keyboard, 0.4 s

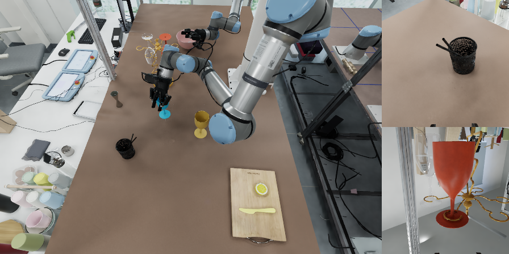R -38 754 1274, -75 -33 -57, 60 1 -80, 46. L -181 820 679, -29 78 -56, -77 16 62, 46. Camera 1021, 1 83 56, 100 -1 0

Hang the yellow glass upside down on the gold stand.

L> d23 r9 w20 k2 j4
